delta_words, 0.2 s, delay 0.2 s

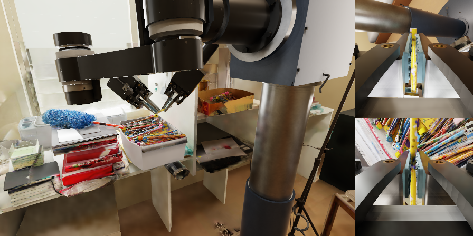R -48 228 797, -57 81 17, 77 59 -25, 5. L -83 216 723, 76 59 -29, -61 80 3, 5. Camera 517, 0 33 95, 100 0 0

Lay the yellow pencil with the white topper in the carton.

R close 4 L right 0 open 14
